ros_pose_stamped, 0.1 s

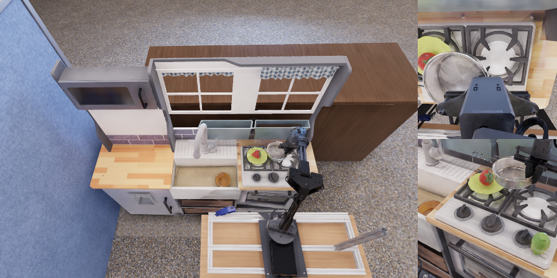R 335 -59 103, -1 7 -100, 2 -100 -7, 7. Camera -212 242 1057, 53 5 -84, 4 -100 -3
pose: {position: {x: 0.3352, y: -0.0589, z: 0.1025}, orientation: {x: -0.999, y: -0.011, z: 0.003, w: 0.036}}
gripper: {position: 0.0072}

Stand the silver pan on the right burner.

pose: {position: {x: 0.3390, y: -0.0939, z: 0.0977}, orientation: {x: -0.999, y: 0.017, z: 0.004, w: 0.034}}
gripper: {position: 0.0000}
